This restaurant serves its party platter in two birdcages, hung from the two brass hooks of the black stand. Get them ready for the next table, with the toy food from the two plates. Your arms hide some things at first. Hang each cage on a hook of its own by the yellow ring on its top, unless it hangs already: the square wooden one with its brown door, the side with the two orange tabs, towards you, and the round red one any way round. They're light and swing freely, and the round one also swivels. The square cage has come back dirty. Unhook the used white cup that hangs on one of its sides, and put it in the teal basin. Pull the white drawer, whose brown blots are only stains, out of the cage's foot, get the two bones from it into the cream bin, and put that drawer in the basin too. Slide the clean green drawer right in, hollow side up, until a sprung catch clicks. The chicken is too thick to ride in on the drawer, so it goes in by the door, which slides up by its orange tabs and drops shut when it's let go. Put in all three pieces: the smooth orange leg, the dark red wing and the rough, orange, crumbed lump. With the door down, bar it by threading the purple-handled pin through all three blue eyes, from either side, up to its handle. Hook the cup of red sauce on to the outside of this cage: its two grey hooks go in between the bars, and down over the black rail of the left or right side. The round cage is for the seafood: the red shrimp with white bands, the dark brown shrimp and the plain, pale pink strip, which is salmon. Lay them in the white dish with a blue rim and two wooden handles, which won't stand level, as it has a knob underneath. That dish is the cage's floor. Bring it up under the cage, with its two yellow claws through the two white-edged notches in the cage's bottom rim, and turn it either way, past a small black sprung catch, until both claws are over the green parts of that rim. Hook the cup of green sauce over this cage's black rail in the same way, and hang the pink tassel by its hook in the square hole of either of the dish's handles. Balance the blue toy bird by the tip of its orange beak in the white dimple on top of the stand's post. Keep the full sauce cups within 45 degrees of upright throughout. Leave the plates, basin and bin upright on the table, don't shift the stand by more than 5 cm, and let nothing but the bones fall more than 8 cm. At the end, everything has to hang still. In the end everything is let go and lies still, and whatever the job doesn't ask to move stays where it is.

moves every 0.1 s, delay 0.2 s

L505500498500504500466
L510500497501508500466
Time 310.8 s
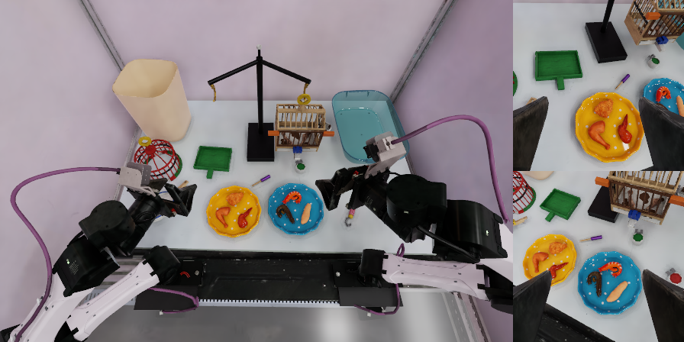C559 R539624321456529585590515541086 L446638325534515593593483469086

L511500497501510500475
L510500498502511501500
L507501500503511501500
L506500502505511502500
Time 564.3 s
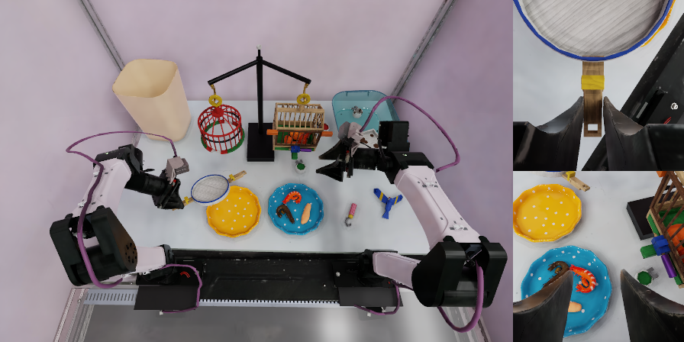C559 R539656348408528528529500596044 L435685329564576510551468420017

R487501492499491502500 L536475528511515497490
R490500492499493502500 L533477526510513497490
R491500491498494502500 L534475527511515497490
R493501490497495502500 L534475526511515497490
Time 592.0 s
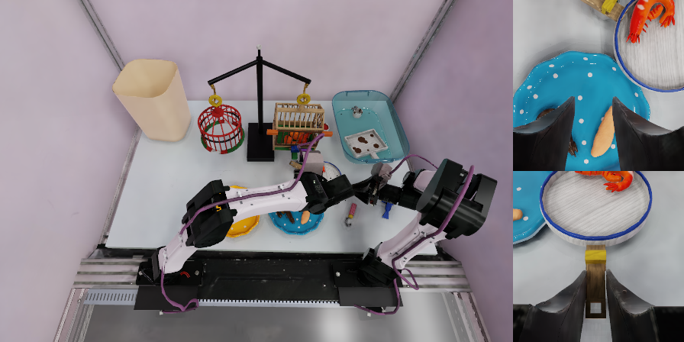C559 R574699350416526548550499587017 L532688343498566575600501501034

L484506474499482498500
L486510478499483499500
L488512480499485500500
L491515486499489501500
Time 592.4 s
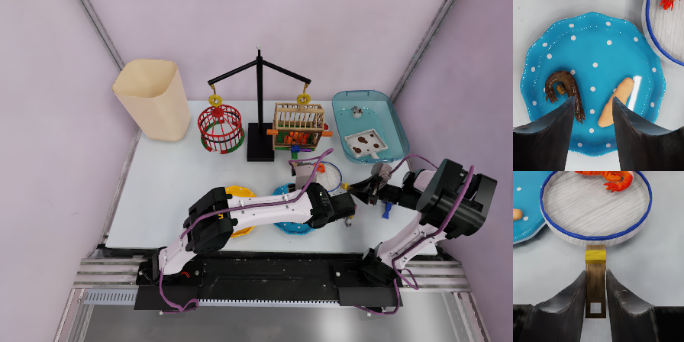C559 R574699350416526548550499587017 L527689333489569571599498517034

L492522487498491503500
L494526489498492504500
L495528489497493505500
L496528489497495506500
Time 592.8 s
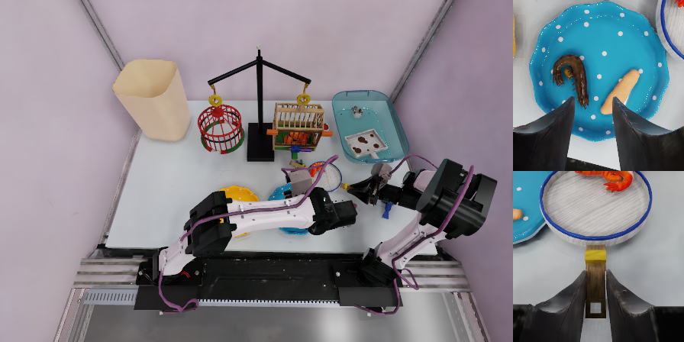C559 R574699350416526548550499587017 L525688328485570570596494527034

L496527490497495506500
L496524493498497506500
L497524494498497505500
L498525494498498506500
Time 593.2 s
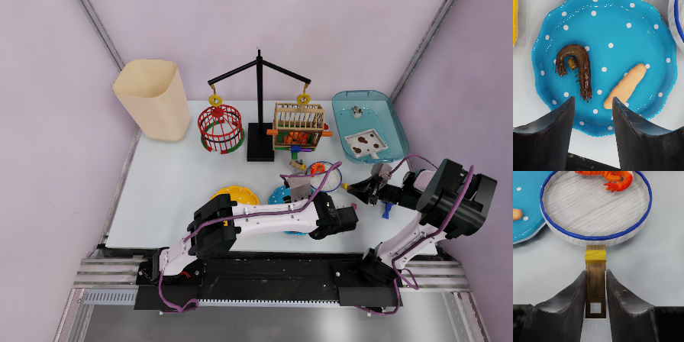C559 R574699350416526548550499587017 L525691325481571568595494532034

L497526494498498506500
L497526495498498507500
L497523497498499507500
L497521498498499506500
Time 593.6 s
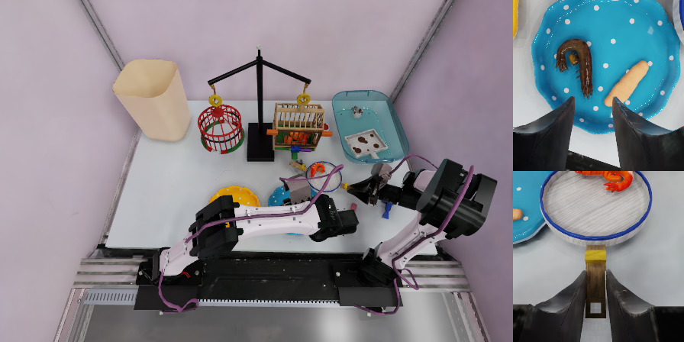C559 R574699350416526548550499587017 L525692324480571568594494534034

L497520499498499506500
L497519499498500506500
L497519499498500506500
L497518499499500506500
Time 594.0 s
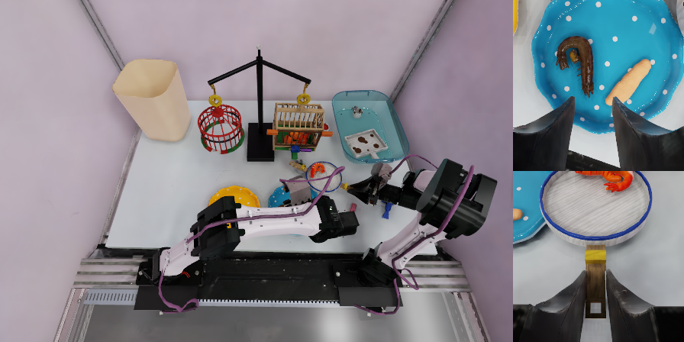C559 R574699350416526548550499587017 L525693324480571567594494535034

L497512499499500504500
L499504500
hold
L501497500
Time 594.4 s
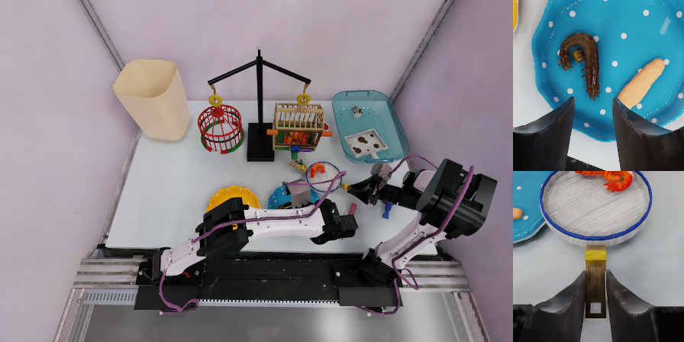C559 R574699350416526548550499587017 L524698323476571566594500535034

L500498500
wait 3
L498501503
L497503505500499500500
L495509508
L495514510
L493519512500498500500
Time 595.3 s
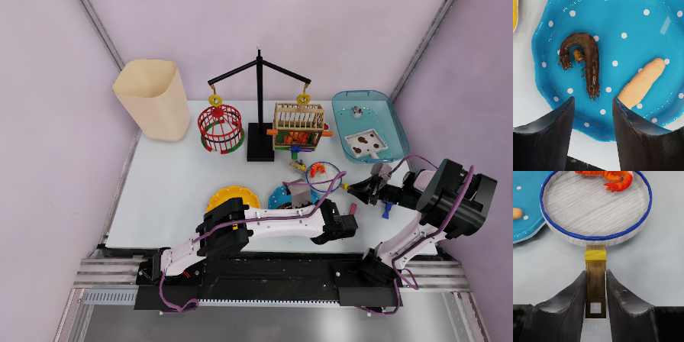C559 R574699350416526548550499587017 L524698323476571566594500535034

L495517514
L497514514
L498513511
L498512510
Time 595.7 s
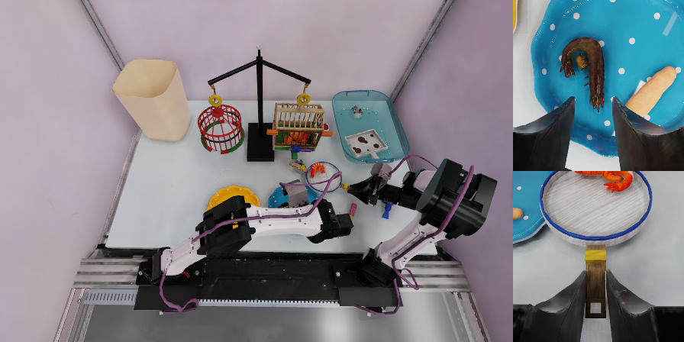C559 R574699350416526548550500587017 L522702325474571565593501536034

L498510509
L498511509
L497509509
L498508509
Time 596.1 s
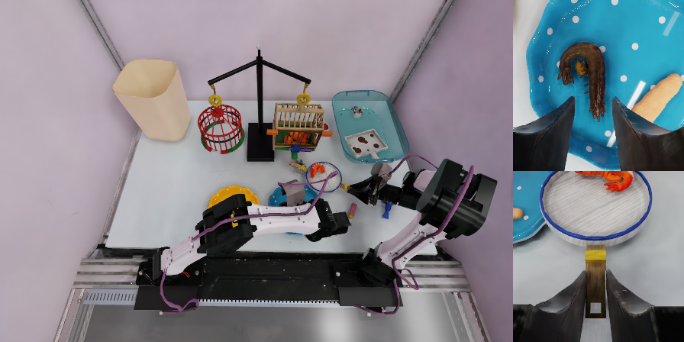C559 R574699350416526548550500587017 L521705327474571565593501537034

L498507508
L498506507
L497505506
L497504506
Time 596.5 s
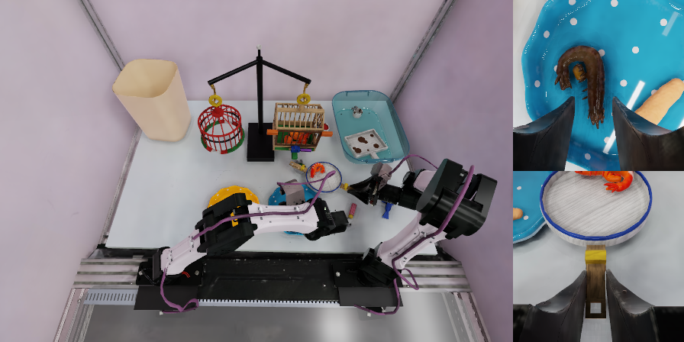C559 R574699350416526548550500587017 L521707328474571565593500537034

L497504506
L497504505
L497503505
L498502503
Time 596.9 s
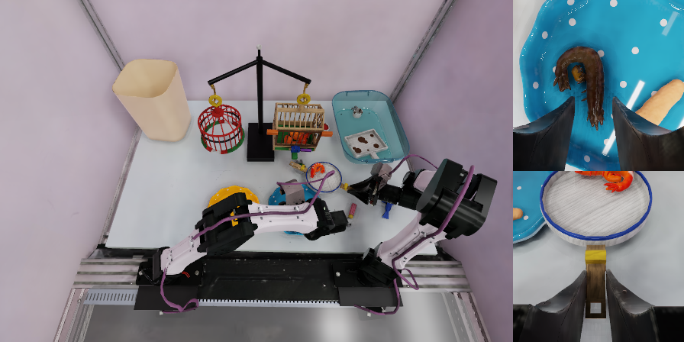C559 R574699350416526548550500587017 L521707328474572565593500537034

hold
hold
hold
L500500501501500500465
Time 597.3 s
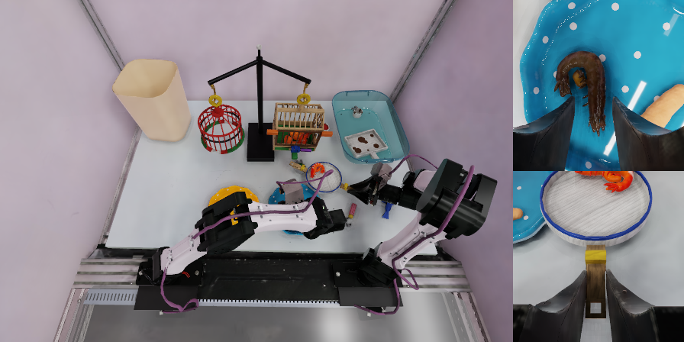C559 R574699350416526548550500587017 L521708329474571565593501536034

L500500500501499500465
L499500500500499500477
L498500499500499500485
L498500499500499500485
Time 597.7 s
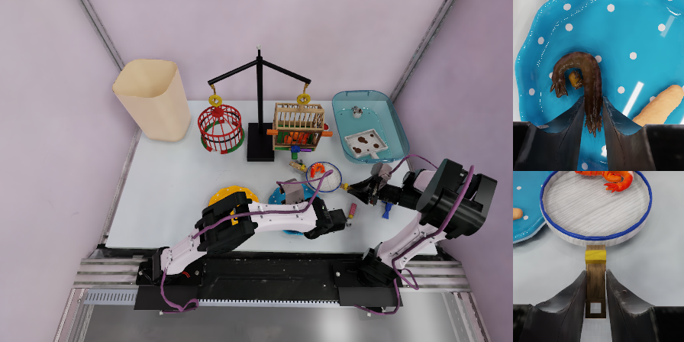C559 R574699350416526548550499587017 L521708329475571566593499536016

L498500499500499500485
L496495499500500501490
L493491498499500503490
L493481498499501503490
L494472498499501503490
L503460502500505501490
L513449505500508498490
